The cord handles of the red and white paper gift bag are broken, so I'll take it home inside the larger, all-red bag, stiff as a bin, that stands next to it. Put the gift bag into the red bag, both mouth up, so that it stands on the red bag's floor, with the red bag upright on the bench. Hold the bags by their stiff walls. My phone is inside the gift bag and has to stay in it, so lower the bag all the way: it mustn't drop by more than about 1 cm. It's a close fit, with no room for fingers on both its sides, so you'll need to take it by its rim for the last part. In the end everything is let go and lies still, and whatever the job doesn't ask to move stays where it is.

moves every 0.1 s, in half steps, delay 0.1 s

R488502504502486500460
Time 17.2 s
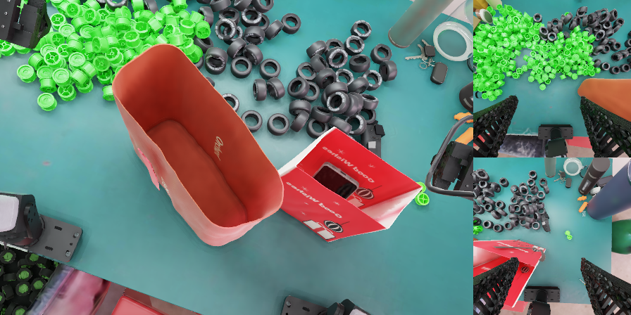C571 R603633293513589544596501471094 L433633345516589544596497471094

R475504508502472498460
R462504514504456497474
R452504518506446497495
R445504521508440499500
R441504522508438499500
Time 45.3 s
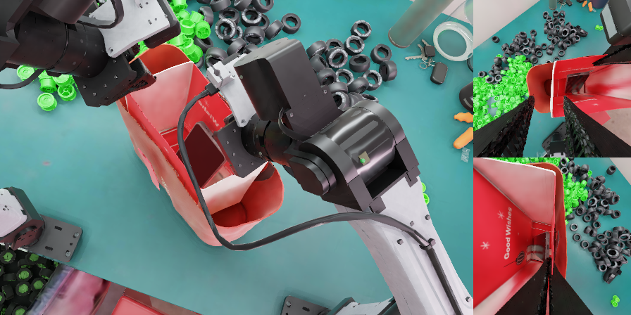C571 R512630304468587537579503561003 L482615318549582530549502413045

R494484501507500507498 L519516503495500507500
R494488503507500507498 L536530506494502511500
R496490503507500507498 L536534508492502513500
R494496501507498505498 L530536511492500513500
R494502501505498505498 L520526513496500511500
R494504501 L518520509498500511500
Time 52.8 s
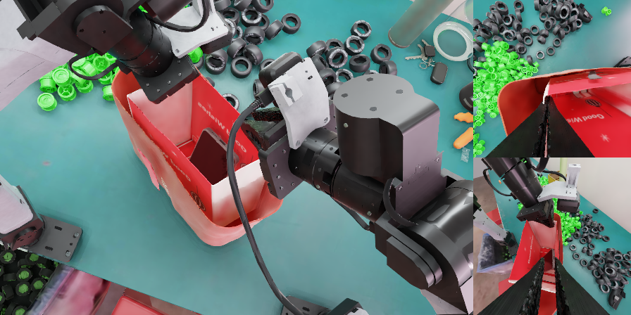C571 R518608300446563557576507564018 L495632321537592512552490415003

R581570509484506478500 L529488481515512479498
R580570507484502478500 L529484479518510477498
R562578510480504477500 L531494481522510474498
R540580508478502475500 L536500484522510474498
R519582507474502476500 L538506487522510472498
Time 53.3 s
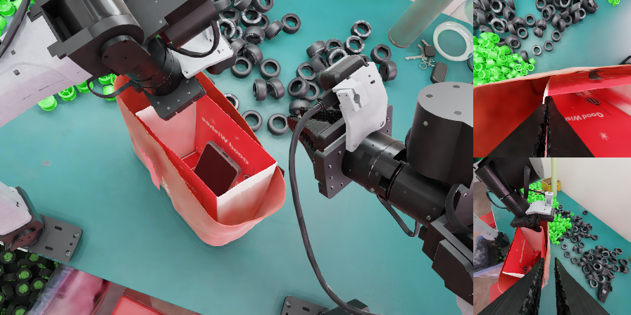C571 R530606300447559561577504563018 L496642319534593511553490416003

R517584507472504476500 L543504491520510472498
R520584509472506476500 L544488495519510470498
R522584509472508476500 L544476497519512468498
R522584511472508476500 L544470497519512468498
R522584511472508476500 L544472499519512468498
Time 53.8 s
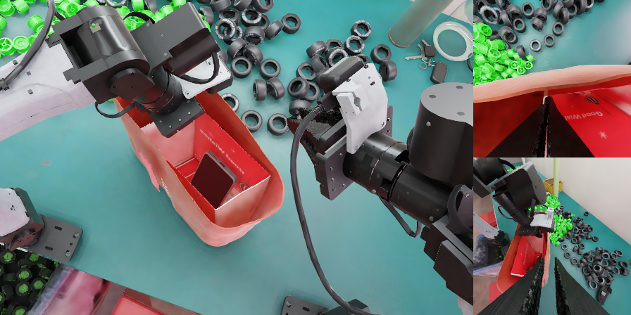C571 R529606300446559560576504565018 L496650317533593513554492416003

R522584511472508476500 L546478498517512471498
R522584511470508477500 L544484499516512473498
R522584511470508479500 L544490499514512475498
R522584511470508479500 L544492497512512478498
R520586509470508477500 L544498497511512480498
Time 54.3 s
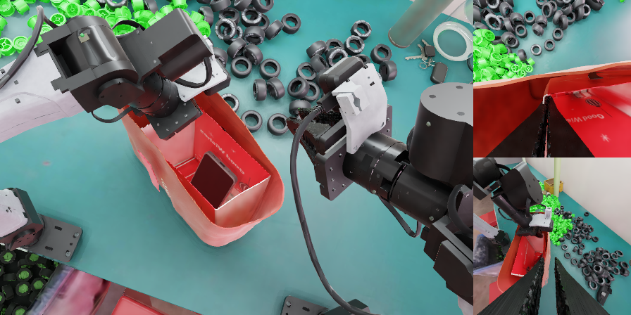C571 R529606300445558560576504565018 L497650317538591516554492416003

R520586509472508476500 L542504497511512480498
R522586511472508476500 L542504497511512482498
R524586512472510476500 L542504497510512484498
R524584512472510476500 L542504497508512487498
R522584511472510476500 L542504497508514487498
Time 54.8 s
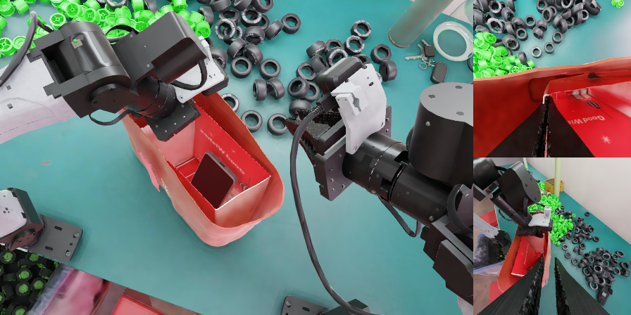C571 R529606300445559560576504565018 L497650318540590517554492416003

R522584511472510476500 L542504497508514487498
R524584512472510476500 L542504495508514487498
R524584512472510476500 L542504497508514487498
R524584512472510476500 L542504497508514487498
R524584512472510476500 L542504497508514487498
R524584512472510476500 L542504497508514487498
R524584512472510476500 L542504497508514487498
R522584511472510476500 L542504495508514487498
R522584511472510476500 L542504497508514487498
R522580511472510478500 L542504497508514487498
R524576510474510478500 L542504497508514487498
R522576511474510478500 L542504495508514487498
R522576509474508478500 L542504495508514487498
R522576509474510478500 L542504497508514487498
R522576511474510478500 L542504497508514487498
R522576509474510478500 L542504497508514487498
R522574511474510478500 L542504495508514487498
R522574511474510478500 L542504497508514487498
R522574511474510478500 L542504497508514487498
R522574511474510478500 L542504497508514487498
R522574511474510478500 L542504495508514487498
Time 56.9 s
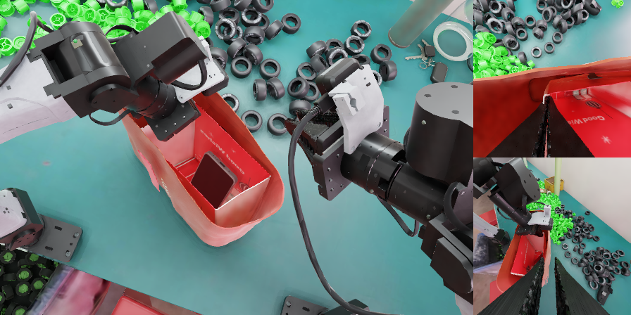C571 R529608300446560559576504565018 L497650318540590517554492416003

R521570505474508480500 L542504495508514487498
R520556497479506485500 L542504495508514487498
R514534489486504490500 L542504495508514487498
R512520488491502493500 L542504497508514487498
R512516488491502495500 L542504497508514487498
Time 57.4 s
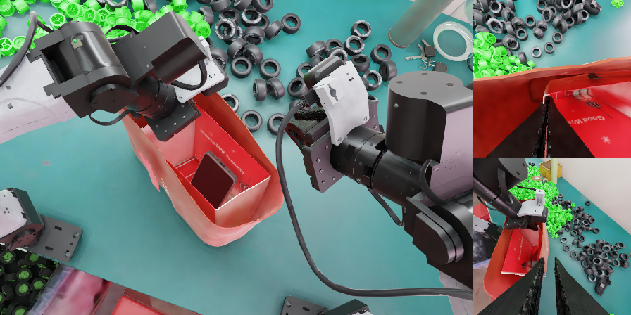C571 R530614302452567556578503563018 L497650318540590517554492416003

R510516486491502495500 L542504495508514487498
R510516486491502495500 L542504495508514487498
R510516486491502495500 L540496497508514488498
R510516486491502495500 L536486500511514490498
R510514486491502495500 L531476503513514494498
R510514486491502495500 L525468506516514497498
R508514487491502495500 L519466507520514501498
R508514487491502495500 L512464508523514502498
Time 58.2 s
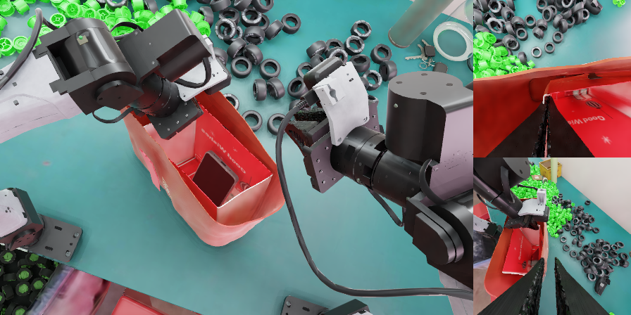C571 R530615302452568556578503563018 L498650318538591517554492416003

R508514488491502497500 L507464507524514500498
R508512488491502497500 L502464512524514500498
R508512488491502497500 L500464512526514500498
R508514488491502497500 L502462514526514498498
R508512488491502497500 L504462513526514498498
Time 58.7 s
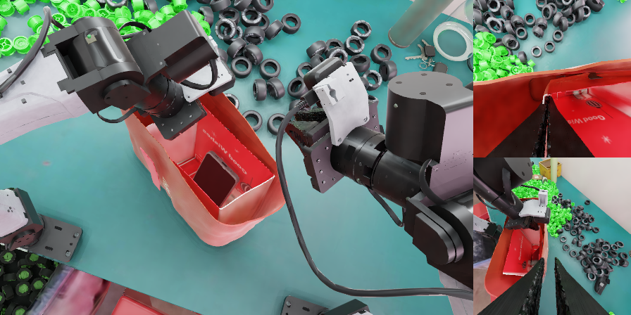C571 R531615302452568556578503563018 L498650318537592517554494416003

R508512488491502495500 L504462513526514498498
R508514488491502495500 L505462515526514498498
R508512488491502497500 L507462515526514496498
R508512488493502497500 L507462515526514496498
R508512488493502497500 L507462517526514496498
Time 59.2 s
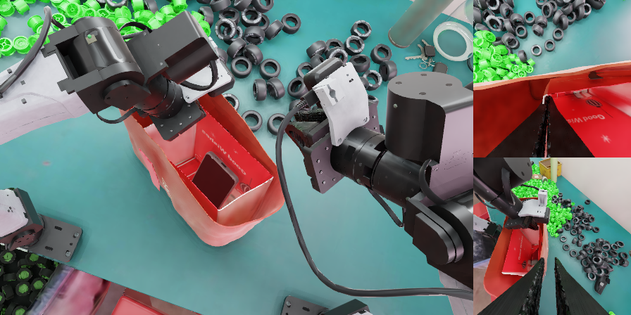C571 R531615302452568556578503563018 L498650317536592516554494416003

R508512488493502497500 L507462517526514496498
R508512488493502497500 L507462517528514495498
R508510488493502497500 L507462517528514495498
R508510488493502497500 L507462517528514495498
R508510488493502497500 L507462515526514496498
R508510488493502497500 L507462517526514496498
R508510488493502497500 L507462517526514496498
R506510489493500497500 L507462517528514495498
R507508491 L507462517528514495498
R505504495 L507462517528514495498
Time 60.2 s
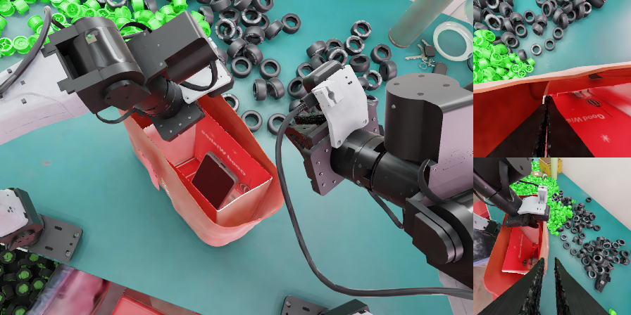C571 R531616301453570554578504563018 L497650317535592516554494416003

R504500497 L507462517526514496498
L507462517526514496498
L507462517525512494498
L509462515523512494498
L509462517523512494498
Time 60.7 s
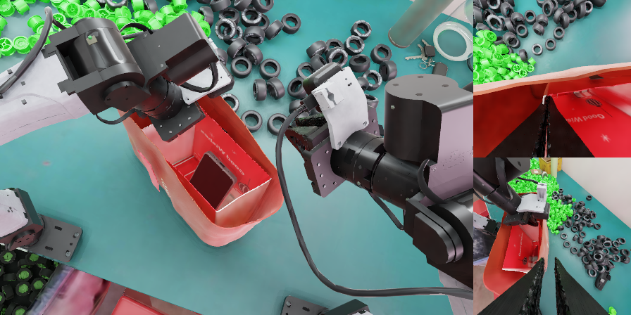C571 R531617301454571553578504562018 L497650317534592517554496416003

L509462517523512494498
L509462517523512492498
L509462517523512492498
R500496500 L509462517523512492498
R500496500 L509462517523512492498
R500496500 L511448516520514497498
R500496500 L511432518519514503498
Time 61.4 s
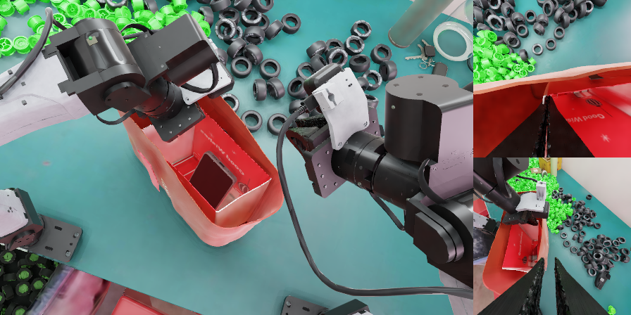C571 R532617301454571553578504562018 L497650318533593518554498416003

R498496500 L515426516515516504498
R498496500 L516432511511514502498
R498496500 L513448506510512496498
R498496500 L511460502509510492498
R498496500 L510468500509510490498
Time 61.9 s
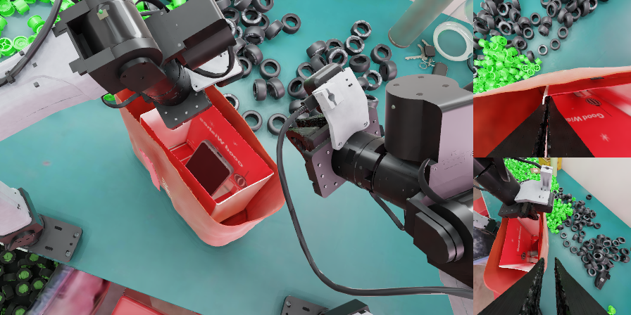C571 R532617301454571553578504562018 L497643320527594519551503414003

R498496500 L510470500509510490498
R498496500 L510482500509510490498
L512494500509510490498
L512508500509510490498
L512516500508508488498
L510508500510508486498
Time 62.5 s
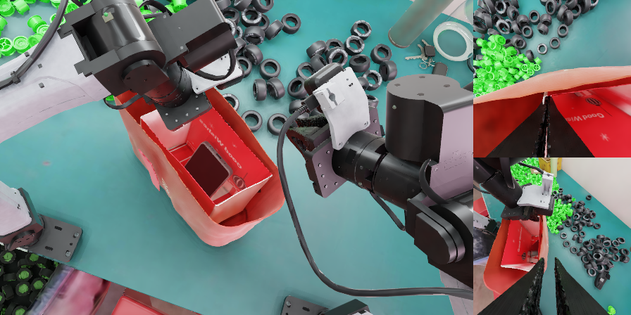C571 R532617301454571553578504562018 L498648320525595518550504413003

L510494500510506484498
L511486502511506484498
L512486502511506484498
L512486502511506484498
L515492504510508484498
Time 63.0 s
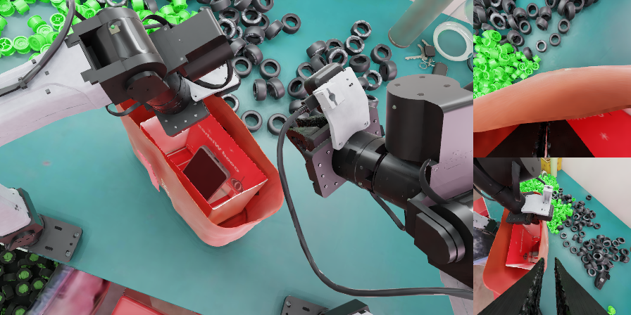C571 R532617301454571553578504562018 L497650319525595519551503414003

L517498505510508486498
L519498505510510486498
L519498507510510488498
L521498507508510488498
L522498509508510488498
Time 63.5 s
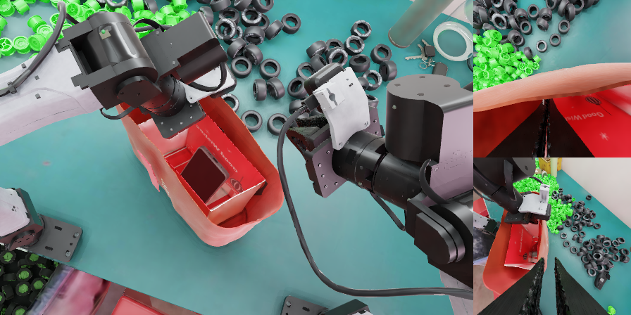C571 R532617301454571553578504562018 L496650319526594519551503414003

L522498509508510488498
L521498507508510488498
L523498506508510488498
L523498506509510490498
L524498508509510490498
L524498508509510490498
L524498508509510490498
L524498508509510490498
L524498508509510490498
L524498508509510490498
L524498508509510490498
L524498508509508490498
L524498508509508490498
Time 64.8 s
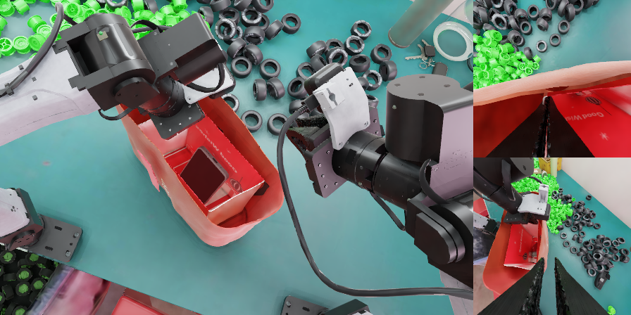C571 R532617301454571553578504562018 L496651319527594520551503414003

L524498510507508491498
L526498510507508491498
L526498510507508491498
L515492506505506495531
L504488501502502498531
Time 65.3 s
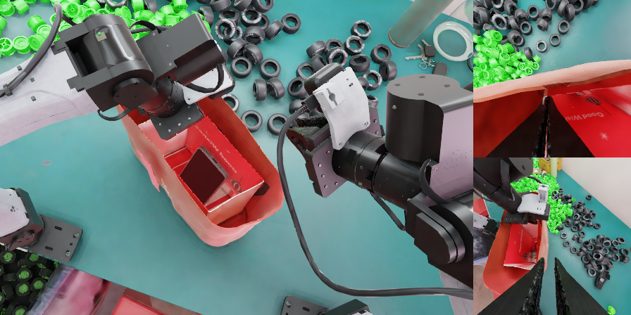C571 R532617301454571553578504562018 L496651318528594519551502414010

L498466500503500495522
L492446499507500493500
L481416493512502486500
L467400487515504483500
L443382473520504474500
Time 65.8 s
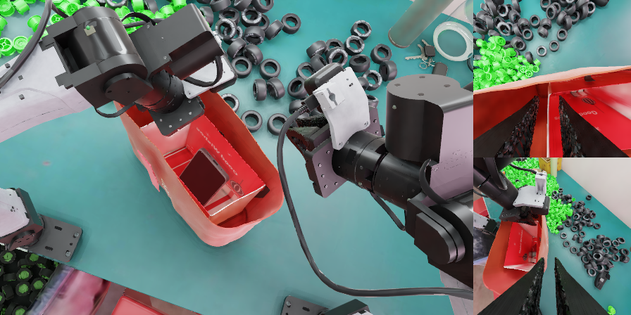C571 R532617301454571553578504562018 L496643318533592522552501415032

L427366464523506468500
L414376456525506467500
L414392456523506470500
L440436469517506483500
L467470483511506494500
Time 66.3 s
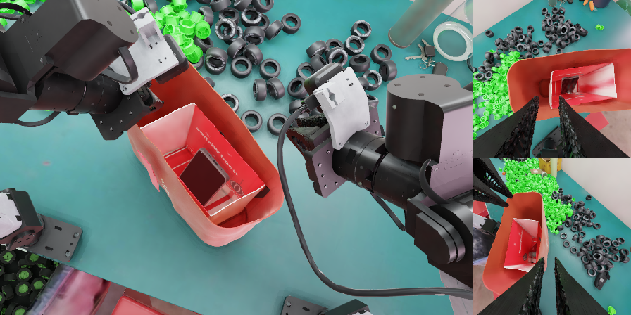C571 R532616301454571553578504562018 L483621311553578533553500415032

L487494496507506503500
L496500499505506505500
L496500499505506505500
L496498499505506505500
L496498501507506503500
L496498501507506503500
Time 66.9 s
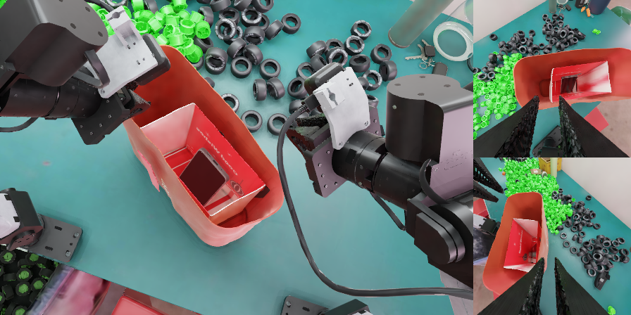C571 R532616301454571554578504562018 L481621310553578533552501415032

L496498501507506503500
L498498500507506503500
L498498500507506503500
L498498500507506503500
L496498501507506503500
L496498501507506503500
L498498500505504503500
L498498500505504503500
L496498501505504503500
L498498500505504503500
L498498500505504503500
L498498500505504503500
L498498500505504503500
L498498500505504503500
L498498500505504503500
hold
L498496502
L498496502
L498496502
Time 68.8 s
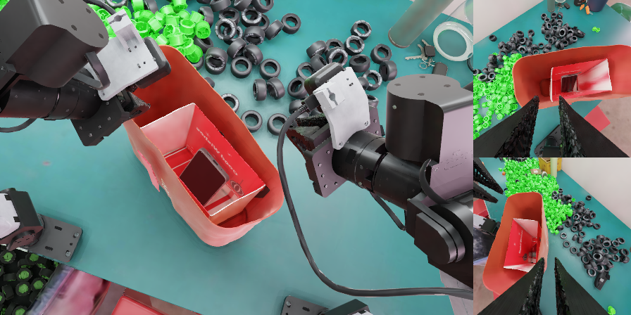C571 R532616301454571554578504562018 L481621310553579533551502414032

L498496502
L498496502
L499496504
L499496504
L499496504
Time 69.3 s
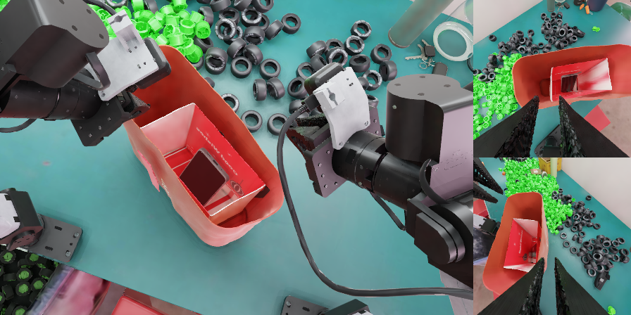C571 R532616301454571554578504562018 L481621310553579533550502414032

L499496504
L499496504
L499496504
L498496502
L498494502
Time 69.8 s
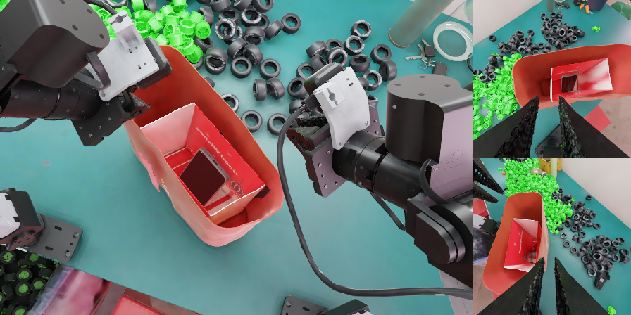C571 R532616301454571554578504562018 L481621310553579533550502414032

done
